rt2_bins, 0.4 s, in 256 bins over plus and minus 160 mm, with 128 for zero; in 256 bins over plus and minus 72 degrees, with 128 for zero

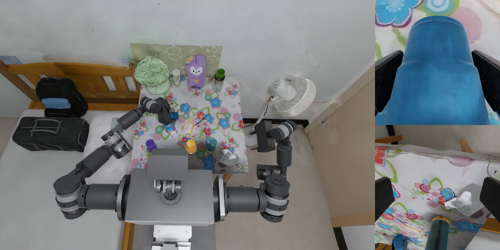R 368 -439 120, 17 25 -95, -98 -4 -19, 85. L 583 45 32, 22 -46 -86, -97 -21 -14, 63. Camera -123 -43 1212, 48 -1 -88, 2 -100 2

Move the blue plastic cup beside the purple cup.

0 128 128 128 128 128 128 0 128 128 127 128 128 128 25
